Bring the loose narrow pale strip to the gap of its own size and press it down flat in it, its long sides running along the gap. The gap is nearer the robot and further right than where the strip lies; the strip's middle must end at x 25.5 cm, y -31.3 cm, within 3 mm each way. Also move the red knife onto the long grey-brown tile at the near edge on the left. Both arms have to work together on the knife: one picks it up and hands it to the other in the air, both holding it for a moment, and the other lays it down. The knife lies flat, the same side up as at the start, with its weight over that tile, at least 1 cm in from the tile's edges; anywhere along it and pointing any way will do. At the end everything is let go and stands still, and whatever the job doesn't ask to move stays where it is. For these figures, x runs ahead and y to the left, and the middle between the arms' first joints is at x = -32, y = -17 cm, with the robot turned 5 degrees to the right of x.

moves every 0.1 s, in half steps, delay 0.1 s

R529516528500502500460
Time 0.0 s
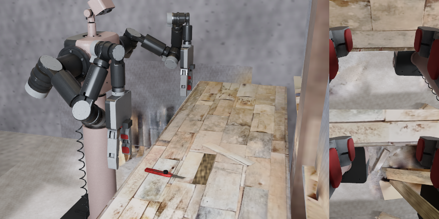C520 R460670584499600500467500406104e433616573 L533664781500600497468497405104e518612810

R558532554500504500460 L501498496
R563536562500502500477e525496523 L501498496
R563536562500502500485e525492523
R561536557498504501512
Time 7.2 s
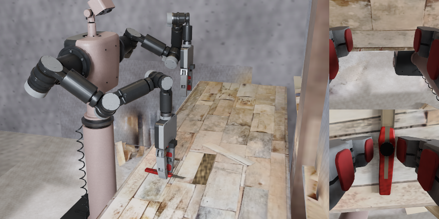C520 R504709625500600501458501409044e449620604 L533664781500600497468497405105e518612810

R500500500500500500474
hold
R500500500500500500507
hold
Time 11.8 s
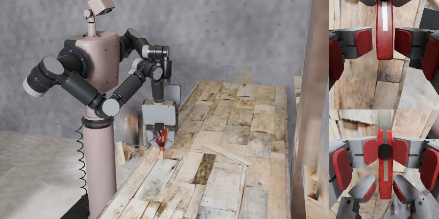C520 R499696668505595532401500516018e447628613 L502692684497599483401500515021e500614756

hold
hold
hold
hold
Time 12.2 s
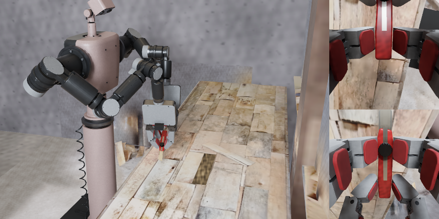C520 R499696668505595532401500516018e447628613 L502693684497599483401500515020e500615756

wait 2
R500500500500500500529
R500500500500500500529
R500500500500500500508
hold
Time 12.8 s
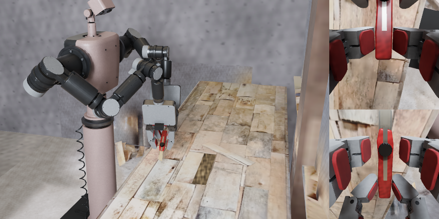C520 R499696668505595532401500516046e447628613 L502693684497599483401500516020e500615756

hold
hold
hold
hold
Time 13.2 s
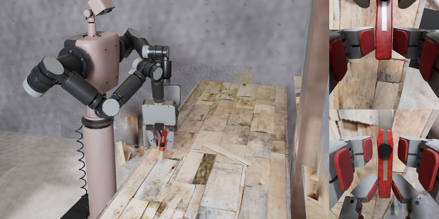C520 R499696668505595532401500516047e447628613 L502693684497599483401500516020e500615756

hold
hold
hold
hold
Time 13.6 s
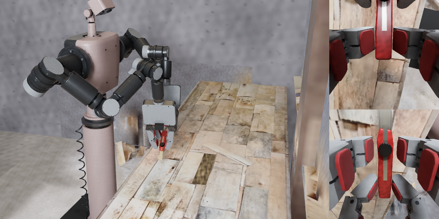C520 R499696668505595532401500516046e447628613 L502693684497599483401500516020e500615756

hold
hold
hold
hold
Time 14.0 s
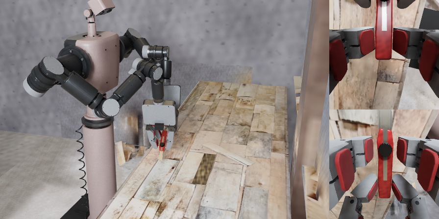C520 R499696668505595532401500516043e447628613 L502693684497599483401500516020e500615756

hold
hold
hold
hold
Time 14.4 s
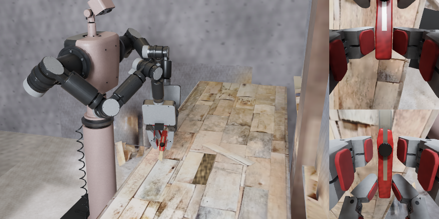C520 R499696668505595532401500516044e447628613 L502693684497599483401500516020e500615756

hold
hold
hold
hold
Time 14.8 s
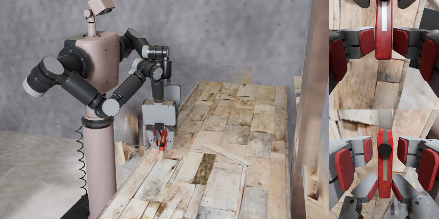C520 R499696668505595532401500516045e447628613 L502693684497599483401500516020e500615756

hold
hold
hold
hold
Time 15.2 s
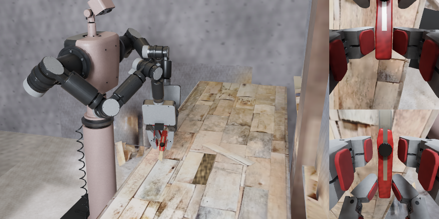C520 R499696668505595532401500516047e447628613 L502693684497599483401500516020e500615756

hold
hold
hold
hold
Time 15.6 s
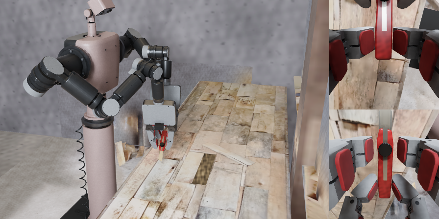C520 R499696668505595532401500516047e447628613 L502693684497599483401500516020e500615756

hold
hold
hold
hold
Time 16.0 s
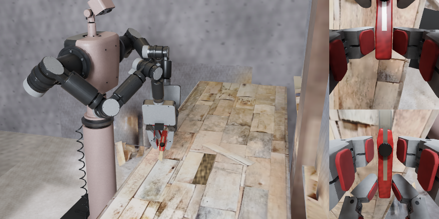C520 R499696668505595532401500516044e447628613 L502693684497599483401500516020e500615756

hold
hold
hold
hold
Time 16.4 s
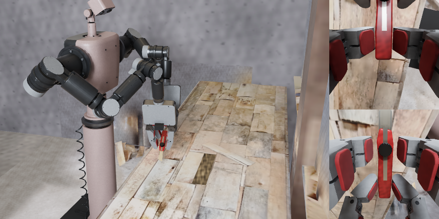C520 R499696668505595532401500516043e447628613 L502693684497599483401500516020e500615756

hold
hold
hold
hold
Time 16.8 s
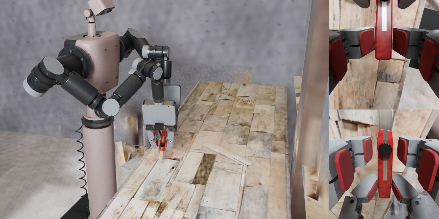C520 R499696668505595532401500516045e447626613 L502693684497599483401500516020e500615756

R502464487497496499500
R503428473497494497500
R521444475490484491500
R532470478485472486500
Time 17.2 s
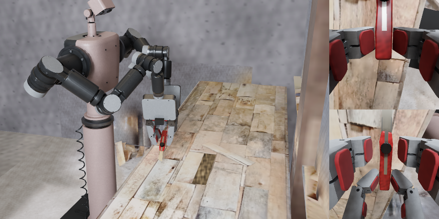C520 R501687663506596527400503509047e450621612 L502693684497599483401500516020e501616758

R534486477485470486500e515450495 L508504529496506501500
R536496481485472486500e511458494 L515506560492510503500
R535500479483472487500 L517508572492508503500
R534500483483470487500 L517508572492510503500e513560565
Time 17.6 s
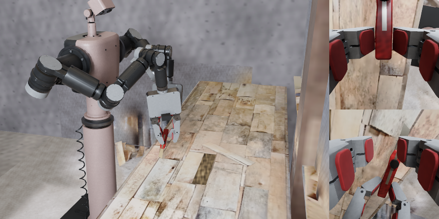C520 R508685659510598517402513485048e452612612 L504693694495598479402499521020e505623767

R534502483483470487500 L519508572492510503500e503560563
R534502483484470485500 L516508569492508503500
R534500483484470485500 L516508569492508503500
R533500486483470487500 L516508569492508503500
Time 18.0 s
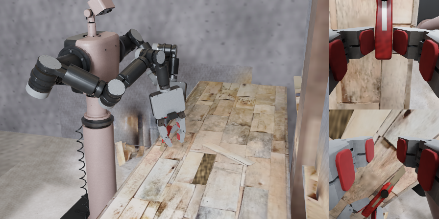C520 R516685656519598509411520459046e453609614 L508695709491596474404499529020e507633782

R533504484483472487500 L514510567492508503500
R534502483485472486500e497516510 L511510566492508503500
R534502483485470486500e497522510 L510510562492506503500
R532504489485470486500 L506510559492504503500
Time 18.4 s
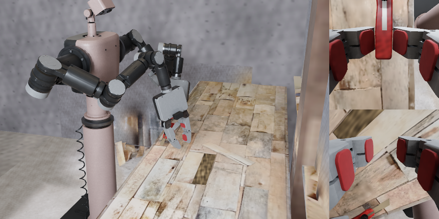C520 R524686652528596501425522438043e453610614 L510697724487594469407499536020e507638798

R533502484483470487500 L505512560492504503500
R534502482483470487500 L506512559492504503500
R534502483485472486500e492536501 L507512561493502505500
R533504484485472486500e489544504 L507512561493502505500
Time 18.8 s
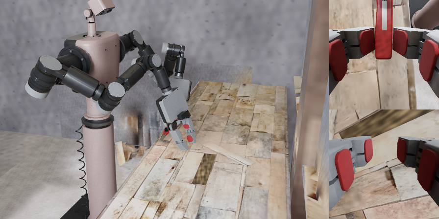C520 R532686648539592496444520420044e452614613 L511699736484592464408499539020e503642812

R531506487485470488500 L506512557492504503500
R533504484485470486500 L504512554492504503500
R533502480483472487500e486536490 L505514545495502504500
R534504482483470487500e483542495 L505514538495502504500
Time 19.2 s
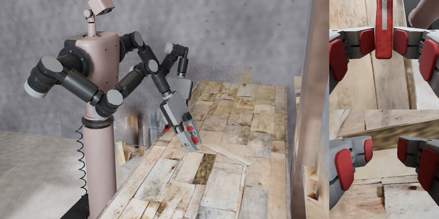C520 R540686645549587495467514407045e450621610 L512701747480589459409499542020e498643823

R531506487485470486500 L502516525
R530506483485472486500 L502518512
R534504482485472486500 L499518504
R533504480483470487500e478538485 L500518500
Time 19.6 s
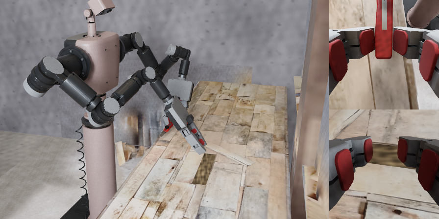C520 R547687642559581498490505401047e447627606 L513705751479588458410499543020e496644827

R517504488491484493500e484532502 L500512500
R500506500
hold
hold
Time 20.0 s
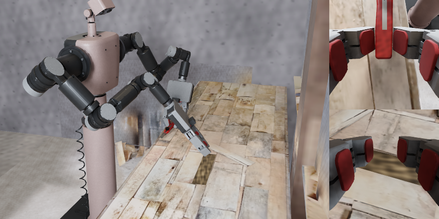C520 R549687640562579499497501400048e444631604 L513706751479588458410499543020e495645827

hold
hold
hold
hold
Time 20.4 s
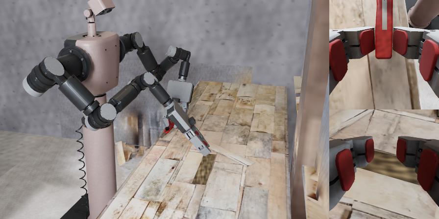C520 R549687640562579499497501400046e444631604 L513706751479588458410499543020e495645827

hold
hold
hold
hold
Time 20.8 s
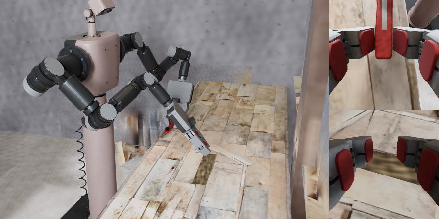C520 R549687640562579499497501400043e444631604 L513706751479588458410499543020e495645827

hold
hold
hold
hold
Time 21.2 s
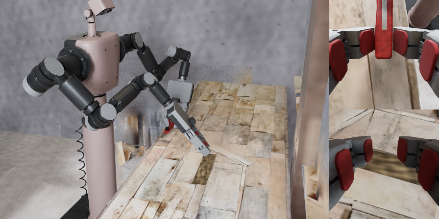C520 R549687640562579499497501400045e444631604 L513706751479588458410499543020e495645827

hold
hold
hold
hold
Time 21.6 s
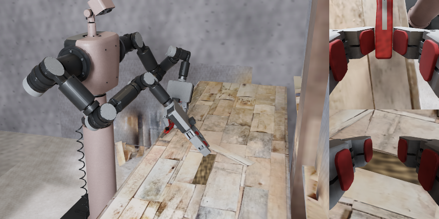C520 R549687640562579499497501400047e444631604 L513706751479588458410499543020e495645827

hold
hold
hold
hold
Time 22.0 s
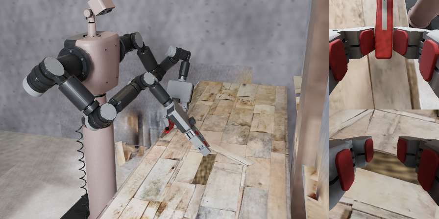C520 R549687640562578499497501400048e444631604 L513706751479588458410499543020e495645827

hold
hold
hold
hold
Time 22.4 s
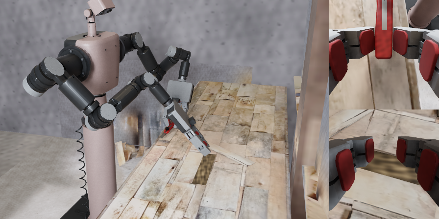C520 R549687640562578499497501400047e444631604 L513706751479588458410499543020e495645827

hold
hold
hold
hold
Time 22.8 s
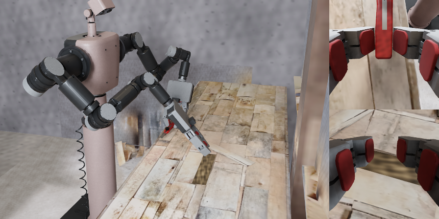C520 R549687640562578499497501400043e444631604 L513706751479588458410499543020e495645827

hold
hold
hold
hold
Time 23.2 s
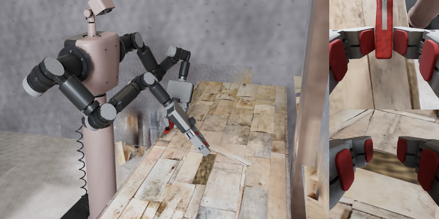C520 R549687640562578499497501400044e444631604 L513706751479588458410499543020e495645827

hold
hold
hold
hold
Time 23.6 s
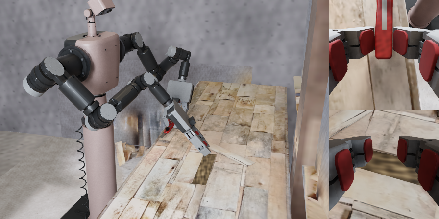C520 R549687640562578499497501400045e444631604 L513706751479588458410499543020e495645827

hold
hold
hold
hold
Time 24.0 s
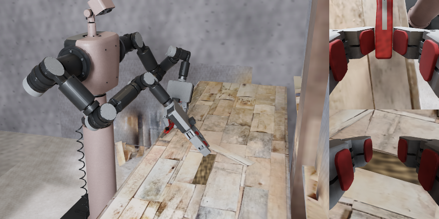C520 R549687640562578499497501400046e444631604 L513706751479588458410499543020e495645827

hold
hold
hold
hold
